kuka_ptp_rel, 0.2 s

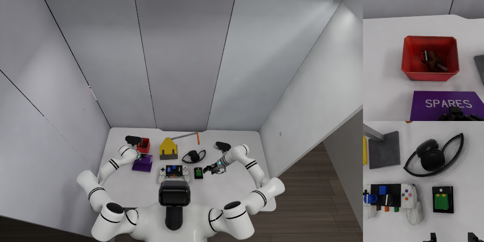R joints 30 77 -106 -87 -97 -84 207, 316 -210 155, 0 37 -93, 0 -93 -37, 52. L joints -39 -85 120 84 133 69 -216, 449 230 113, 39 -5 -92, -12 -99 0, 0. Camera -121 -16 1337, 57 -2 -82, -1 -100 1

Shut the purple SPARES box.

R: GRIP(51.7)
L: PTP_REL {A1 2.43, A2 0.26, A3 0.81, A4 3.60, A5 1.26, A6 0.69, A7 -1.72}
L: GRIP(0.3)
